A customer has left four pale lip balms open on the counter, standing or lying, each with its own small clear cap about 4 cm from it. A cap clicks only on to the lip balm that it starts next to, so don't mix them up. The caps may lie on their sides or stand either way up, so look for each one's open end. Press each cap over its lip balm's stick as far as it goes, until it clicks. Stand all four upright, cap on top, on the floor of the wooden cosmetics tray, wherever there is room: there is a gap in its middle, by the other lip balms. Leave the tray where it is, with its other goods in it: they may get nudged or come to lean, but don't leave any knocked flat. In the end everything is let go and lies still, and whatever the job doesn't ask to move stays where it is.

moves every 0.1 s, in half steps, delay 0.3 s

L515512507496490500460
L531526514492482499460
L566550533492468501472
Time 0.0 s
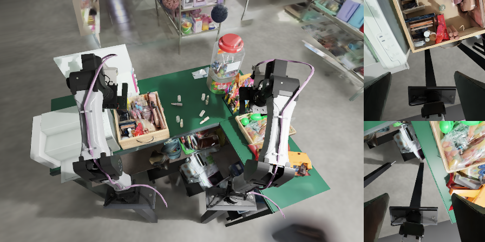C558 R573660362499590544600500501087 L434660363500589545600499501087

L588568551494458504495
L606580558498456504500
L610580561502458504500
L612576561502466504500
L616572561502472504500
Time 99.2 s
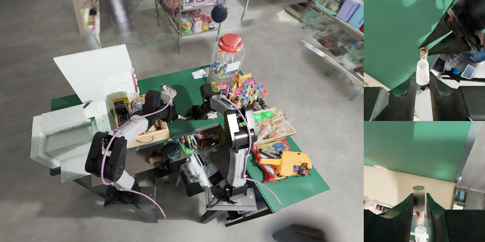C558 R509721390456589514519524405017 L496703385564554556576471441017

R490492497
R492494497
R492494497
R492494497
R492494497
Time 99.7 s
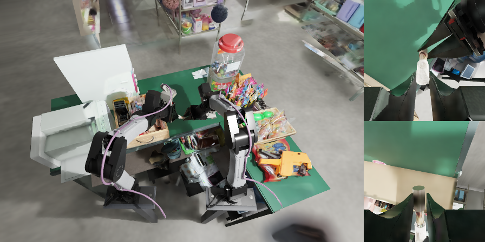C558 R508719390456589514519525405017 L496703385564554555575471441017

R494496498
R494496500
R496498500
R496498500
R496498500
R496498500
R496498500
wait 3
R494494498
R490490495
R485480491
R479472488
R461454483503494512490 L500516494494502502490
R443436480504488524490 L503532488490502503490
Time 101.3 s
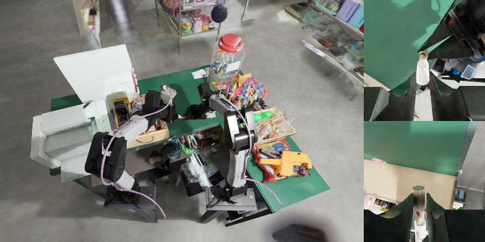C558 R507718389456589514519524405017 L496703385564553556576471441017

R426414472505482535490 L504546480486504505490
R408390465509478545490 L504562474479504506490
R399376458508474551490 L504570470477504508490
R414384465508476547490 L507574466475506508490
R422390466508476547490 L509572465475506506490
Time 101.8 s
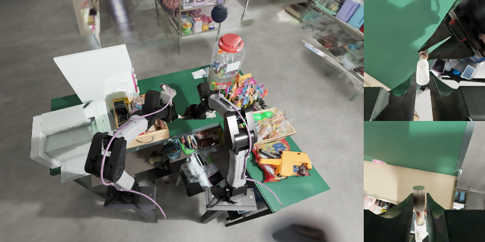C558 R505716388455588513520524405017 L496703385563554556576471442017

R422390468508476547490 L509572467477506506490
R448424478505484533490 L508550477484504505490
R473458490505492518490 L507530489490504501490
R494482498502498506490 L504514496496502500490
R514506503500504496490 L504496502502502498490
R514504503 L504498502
R512504503 L504500500
R512504503 L504500500
R512504503 L504500500
R512504503 L504500500
R512504503 L504500500
R512504503
R508506501
R506506498
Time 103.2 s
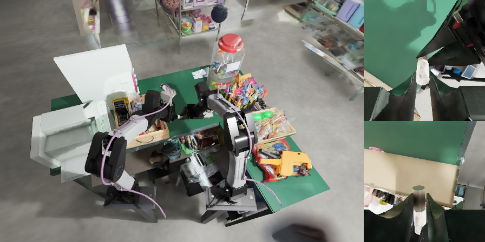C558 R503714388453587513520525405017 L496703385563554556576471442017

R504508496
R504508496
R504508496
R504508496
R504508496 L502504498
R504508496
R502506498
R502504498
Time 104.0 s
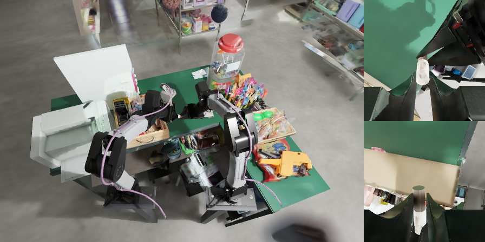C558 R503714388454588514520526405017 L496703385563554556576472441017

R502504498
hold
R502504498
R502504498
hold
hold
R500502500500498498516
R500502500500498498516
R500502500500500498514
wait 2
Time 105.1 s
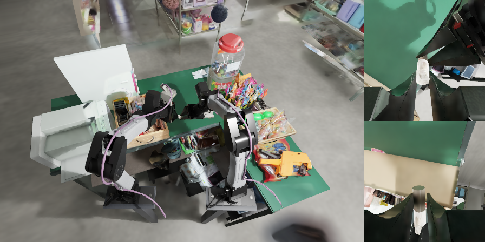C558 R504714388454588514519525405025 L496703385564554555575471441017

hold
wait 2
R512496501
R528490504
R548482508
R565470513
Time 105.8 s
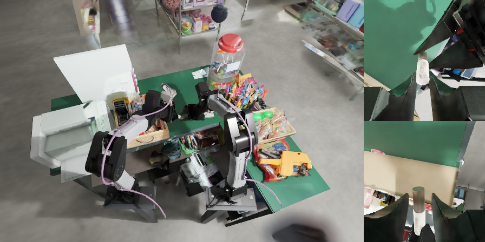C558 R504714388455588514520525405032 L496703385564554555575471441017

R553464516506496504500 L482484497
R535460517509494507500 L467470491
R509462519511494507500 L429432480500496502490
R499466516511494507500 L399390478504494502490
R495468516511496507500 L401378488498468522490
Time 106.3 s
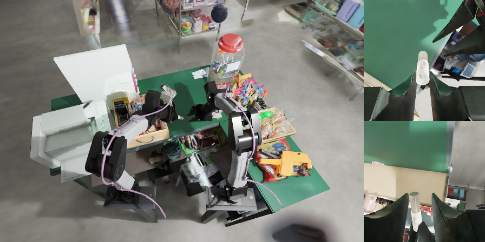C558 R515714387457590510518520404032 L495704384563556554576470442017

R495468516509498507500 L414390499489444541490
R495470516509498507500 L412442499484434551490
R495470516509498507500 L400486498486428553490
R497474514508500505500 L412514501491442541490
R497482510506500502500 L437516505496460528490
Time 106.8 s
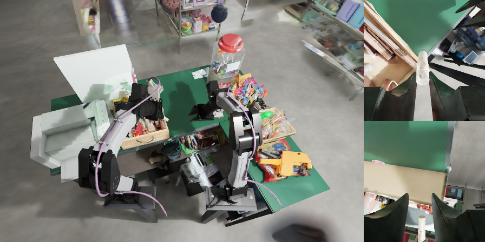C558 R516713387457589511520521404032 L477691377543573553589476461016

R500492506 L465512509499478514490
L482516503497488508490
L490514501498492504490
L494512500498494502490
L496512498496494502490
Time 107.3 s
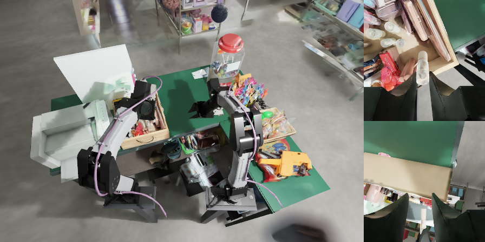C558 R515710389455588514520525405032 L466693376513582556599494486017

L496512496496496502490
L496512496
L498510496
L498510496
L498508498
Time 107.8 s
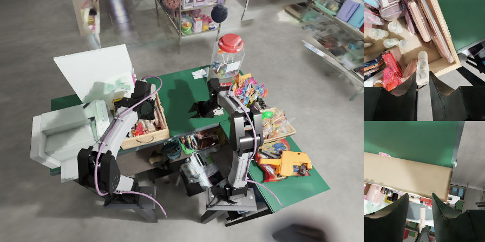C558 R515710389454588514520525405032 L465693377511582556599495488017

L500506498
hold
hold
hold
hold
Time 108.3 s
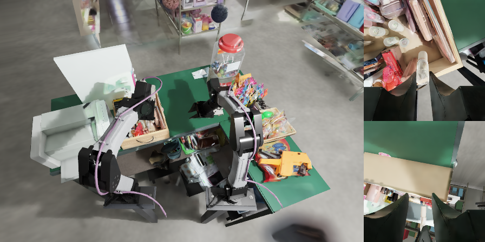C558 R515710389454588514520525405032 L465695376510583555599496489017

L498504502
L498510504498498502490
L498524506492498503490
L497536508488500503490
L501546508486500503490
L501548510484500505490
L501550510484500503490
L501552512486500503490
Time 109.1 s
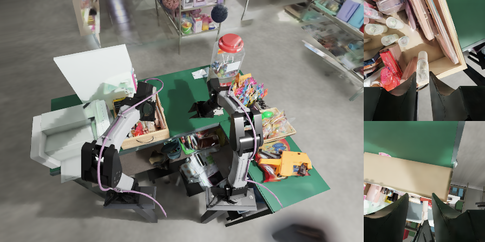C558 R515710389454588514520525405032 L464700377508586550599497490017

L503548516488500503490
L503548516488502503490
L503546516490502501490
L503540518492502501490
L503528518
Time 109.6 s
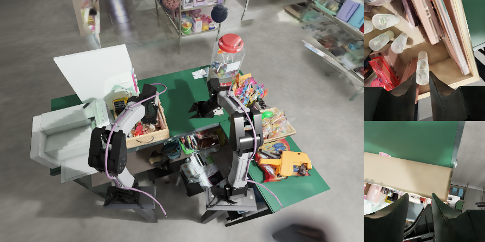C558 R515710389454588514520525405032 L465712377505592538600499490017

L503520516498500500490
L503506516
L501506512
L501506512
L501506512
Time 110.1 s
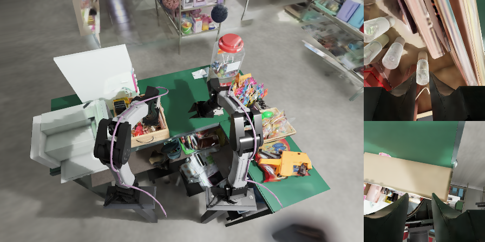C558 R515710389455588514520525405032 L465720378503595532600500490017

L501506512
L501506512
L501506510
L500506504
L500506502
L500506504
L500506502
L500506504
L500506502
L500506502
L500506502
L500506502
L500506502
L500506502498500500514
L500506502498500500509
L500506502498502500507
L500492504
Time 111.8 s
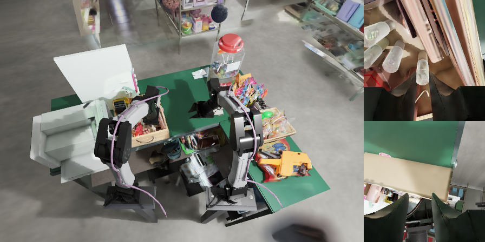C558 R515710389455588514520525405032 L465720379504594533600500490017

L502484504
L502484504
L502484504
L500484504
L500484504
L502478506506500498500
L502474506508500499500
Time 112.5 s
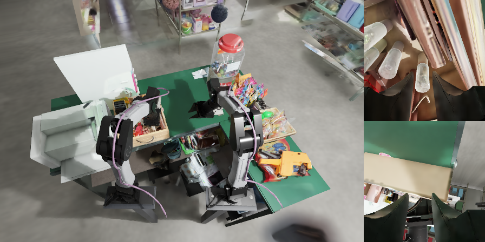C558 R515710389455588514520525405032 L465722379503595530600500490026

L501458508512500497500
L501442510518500495500
L502422504514500495500
L500412496508500497500
L497406484
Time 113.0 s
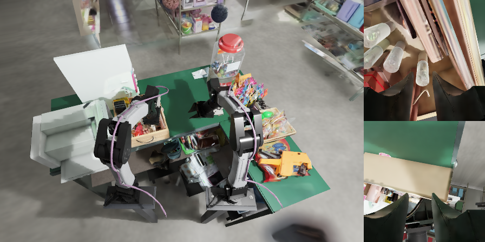C558 R515710389455588514520525405032 L465718380504593535599500490026

L494406473
L494416469
L494428473
L496454480
L497472484
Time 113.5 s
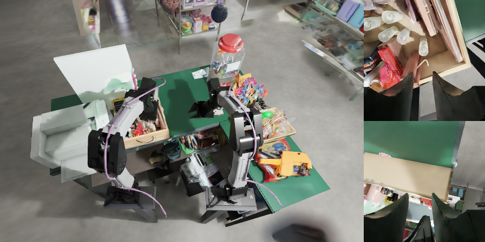C558 R515710389455588514520525405032 L464700376505592539599499489026

L499488492
L500494498
L502496500
hold
hold
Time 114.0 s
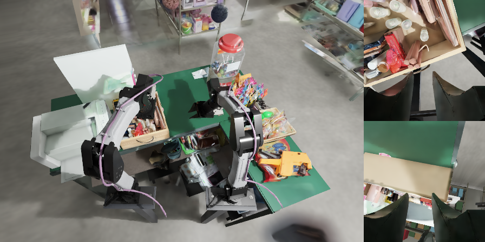C558 R515710389455588514520525405032 L463692372505591540599499489026

hold
hold
hold
hold
hold
hold
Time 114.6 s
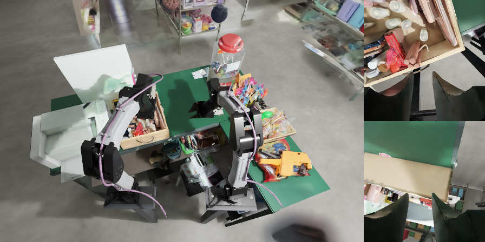C558 R515710389455588514520525405032 L463691372506591541599498489026

hold
hold
hold
hold
hold
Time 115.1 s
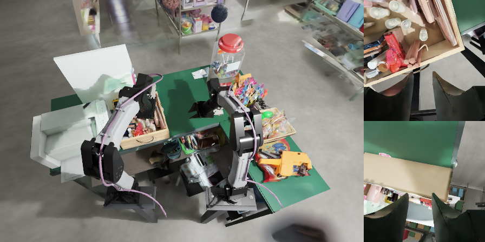C558 R515710389455588514520525405032 L463691372506591540599498489026

hold
hold
hold
hold
hold
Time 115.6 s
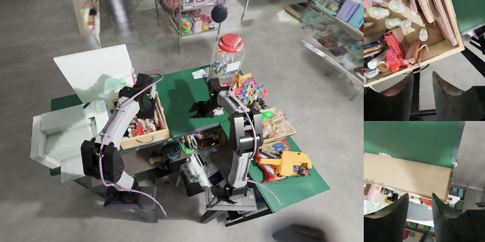C558 R515710389455588514520525405032 L463691372506591540599498489026

done
